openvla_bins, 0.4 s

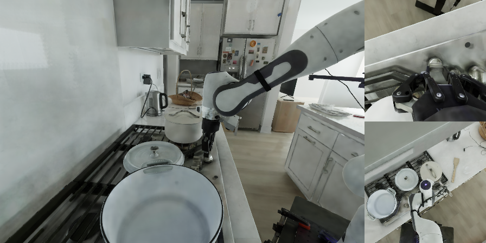R 113 138 718, -3 93 35, -41 31 -86, 37. Camera 426, 3 -94 -35

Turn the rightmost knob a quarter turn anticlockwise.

128 128 128 130 93 114 181
